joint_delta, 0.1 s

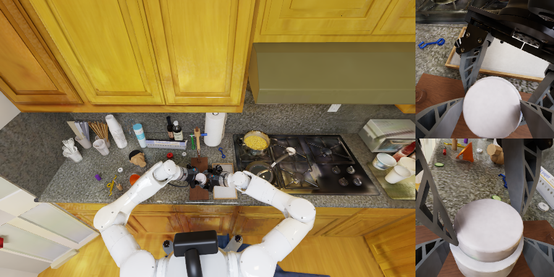R joints 7 -32 -22 -104 61 4 22, 497 -21 91, 38 77 -52, 92 -29 25, 68. L joints 13 -46 -21 -99 -36 50 -47, 491 -11 119, 25 -58 -78, -97 -17 -19, 58. Camera -87 -37 1111, 67 -4 -74, -6 -100 -1

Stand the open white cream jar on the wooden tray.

R500500500500500500500459 L549509454442401590653459
